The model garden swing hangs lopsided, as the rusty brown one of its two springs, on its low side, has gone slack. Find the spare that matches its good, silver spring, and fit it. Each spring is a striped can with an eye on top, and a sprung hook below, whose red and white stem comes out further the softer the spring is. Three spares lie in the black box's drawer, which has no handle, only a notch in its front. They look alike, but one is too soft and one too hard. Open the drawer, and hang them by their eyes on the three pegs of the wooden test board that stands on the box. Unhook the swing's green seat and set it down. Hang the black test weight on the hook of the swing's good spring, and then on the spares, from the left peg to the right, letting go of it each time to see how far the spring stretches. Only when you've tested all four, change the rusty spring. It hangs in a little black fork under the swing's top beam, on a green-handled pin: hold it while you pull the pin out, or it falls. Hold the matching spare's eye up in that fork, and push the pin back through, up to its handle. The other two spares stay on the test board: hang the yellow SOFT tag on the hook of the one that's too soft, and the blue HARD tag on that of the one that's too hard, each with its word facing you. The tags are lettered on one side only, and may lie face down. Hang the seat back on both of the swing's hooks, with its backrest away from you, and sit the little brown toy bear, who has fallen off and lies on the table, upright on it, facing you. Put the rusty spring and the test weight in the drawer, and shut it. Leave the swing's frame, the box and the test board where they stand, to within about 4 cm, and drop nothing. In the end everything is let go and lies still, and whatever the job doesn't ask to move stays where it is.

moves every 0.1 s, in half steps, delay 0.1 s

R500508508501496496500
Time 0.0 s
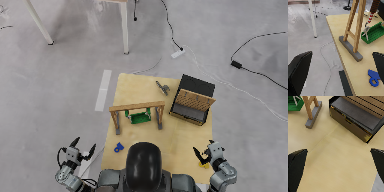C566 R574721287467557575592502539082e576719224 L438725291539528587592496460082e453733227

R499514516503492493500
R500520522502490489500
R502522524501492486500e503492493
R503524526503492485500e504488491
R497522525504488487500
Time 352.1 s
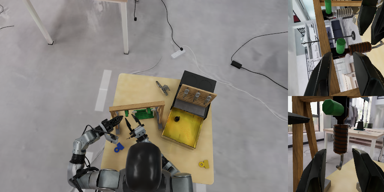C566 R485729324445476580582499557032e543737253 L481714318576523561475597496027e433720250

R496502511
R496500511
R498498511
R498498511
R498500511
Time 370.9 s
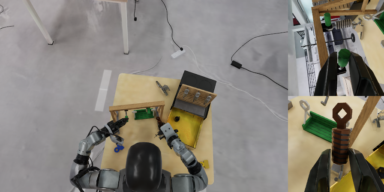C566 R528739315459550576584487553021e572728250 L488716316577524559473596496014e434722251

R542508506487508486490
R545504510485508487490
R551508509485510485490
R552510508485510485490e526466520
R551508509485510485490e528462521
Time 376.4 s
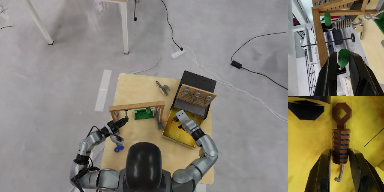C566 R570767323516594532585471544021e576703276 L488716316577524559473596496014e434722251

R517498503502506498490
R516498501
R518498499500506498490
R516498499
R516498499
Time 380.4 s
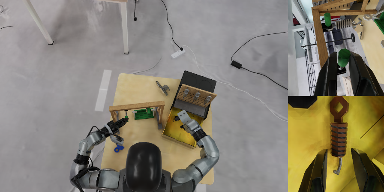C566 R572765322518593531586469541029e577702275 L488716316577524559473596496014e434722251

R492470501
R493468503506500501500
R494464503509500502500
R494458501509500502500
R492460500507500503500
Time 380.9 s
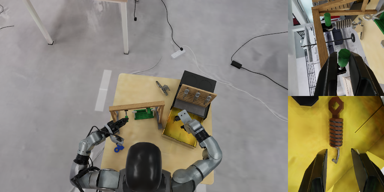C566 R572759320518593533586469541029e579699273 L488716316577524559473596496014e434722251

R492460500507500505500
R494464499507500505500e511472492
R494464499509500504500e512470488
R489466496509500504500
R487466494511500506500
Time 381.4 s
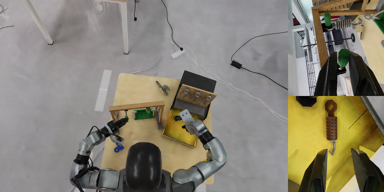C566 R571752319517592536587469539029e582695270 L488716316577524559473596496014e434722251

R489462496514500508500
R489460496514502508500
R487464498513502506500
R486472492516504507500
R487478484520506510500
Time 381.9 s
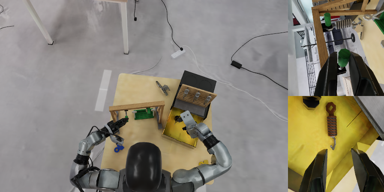C566 R570746316515590542588469536029e585691265 L488716316577524559473596496014e434722251

R485476483525506512500
R480476492524504510500
R478482494524504510500
R482492489524508510500
R483494485526510509500
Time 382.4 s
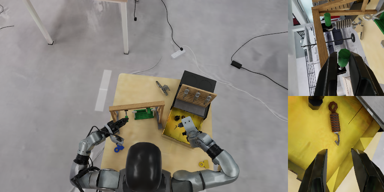C566 R568745310512585552591470528029e588687257 L488716316577524559473596496014e434722251

R481492487526510509500
R483492487526510509500
R486492488526512509500
R487494486526514509500
R487496484524514508500
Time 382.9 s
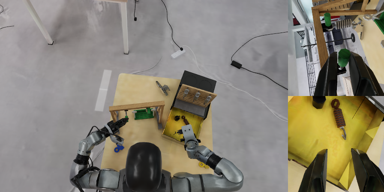C566 R566746305512577562595473515029e588684250 L488716316577524559473596496014e434722251

R488498482522514508500
R488498480522514508500
R490500478520514508500
R488500478520514508500
R487502476518514509500
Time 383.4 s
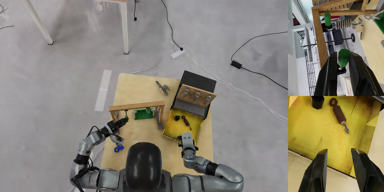C566 R564748299516569571597477500029e589686247 L488716316577524559473596496014e434722251

R487502474516514509500
R489502474516514509500
R489502472516516511500
R490500481512510508500
R491504485511510506500
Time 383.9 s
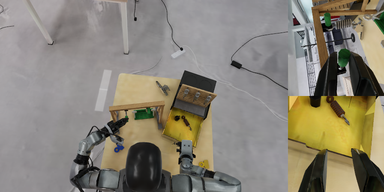C566 R562749294520562576598485486029e589693242 L488716316577524559473596496014e434722251

R491510483510512508500
R492516477510514508500
R494514479509514506500
R495508485507510505500
R496510491505508505500
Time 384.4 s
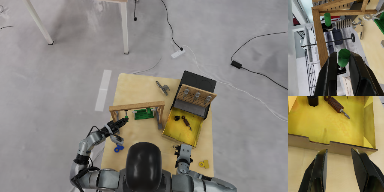C566 R560752291524558578597492476029e588702238 L488716316577524559473596496014e434722251

R495514495503506504500
R495518497503506504500
R497516496503504504500
R497516496501504504500
R495514497
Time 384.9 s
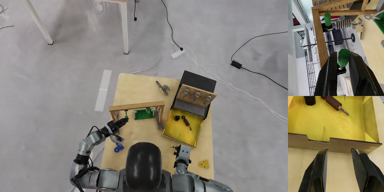C566 R560754291527556578595494471029e586706236 L488716316577524559473596496014e434722251

R495512497501504504500
R495512497
R493510497503504504500
R495508497
R495508497
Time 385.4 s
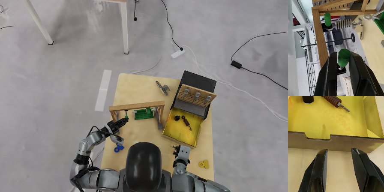C566 R560757291529555578595496468029e585710235 L488716316577524559473596496014e434722251

R495508497500502502500
R493508497
R493508497501502504500
R495508495
R493508497503502504500
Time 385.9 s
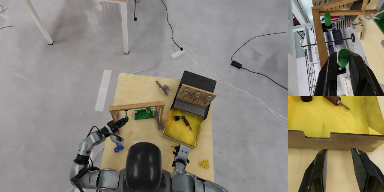C566 R560759292530555578594497466029e584712235 L488716316577524559473596496014e434722251

R493508495
R493508495501502504500
R495506495
R495504495
R495502495
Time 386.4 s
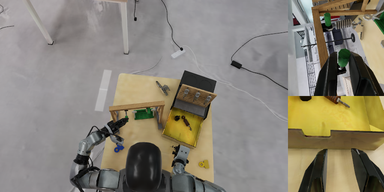C566 R560760292531554578593498464029e583713234 L488716316577524559473596496014e434722251

R493500495
R493500495
R493500495
R493502495
R493502495
R495500495
R495500495
R495500497
R495500495
R495500497
R495500497
R495500497
R495500497
R495500497
R497500496
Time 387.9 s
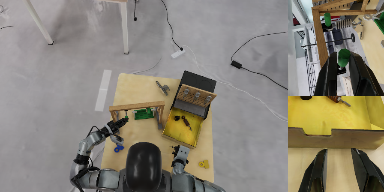C566 R560761292530555578593499465029e583713234 L488716316577524559473596496014e434722251

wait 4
R500500502
R501500504
R504502509500502502500
R507502515
R510504521500504502500
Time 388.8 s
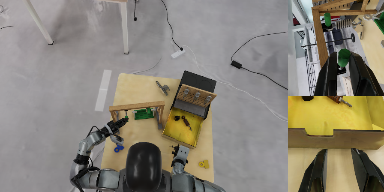C566 R559760292529555578594500465029e583714235 L488716316577524559473596496014e434722251

R510506522
R515506526
R515506528
R515504524498504500500
R517502525
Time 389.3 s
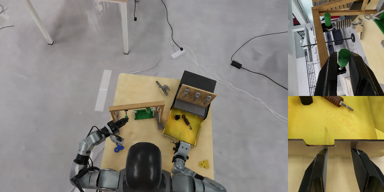C566 R561761298529555578593502464029e583714237 L488716316577524559473596496014e434722251

R518502529
R520500533
R517500525
R519500525
R518500529
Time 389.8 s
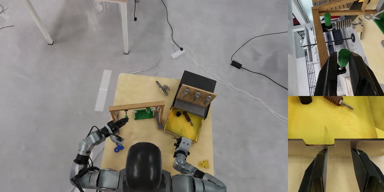C566 R563761303530555578593502463029e584714241 L488716316577524559473596496014e434722251

R521498535
R520498529
R520496529
R520496531
R523496536
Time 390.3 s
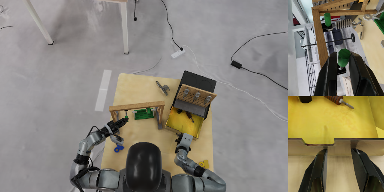C566 R565762308530556578593502463029e584714244 L488716316577524559473596496014e434722251

R520496531
R520496531
R520494533
R523494536
R520494531
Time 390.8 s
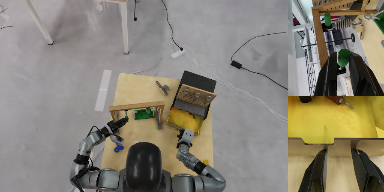C566 R568762314529556578593501464029e584714247 L488716316577524559473596496014e434722251

R520494533
R519494535
R522492539
R518492531
R518492529
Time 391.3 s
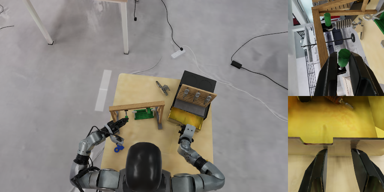C566 R570762320530556577593501464029e583714250 L488716316577524559473596496014e434722251

R518492529
R518492533
R518492531
R517490527
R514490522
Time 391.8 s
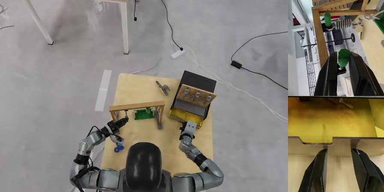C566 R572762324530556577593501464029e583714253 L488716316577524559473596496014e434722251

R512490522
R513488524
R513488524
R514488522
R512488522
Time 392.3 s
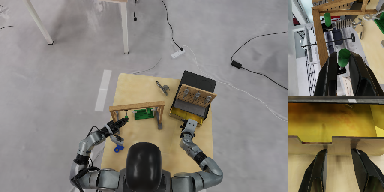C566 R573762327530556577593500464029e582714255 L488716316577524559473596496014e434722251

R512486522
R512486522504504501500
R512486520504504501500
R512486518504504501500
R510486519504504501500
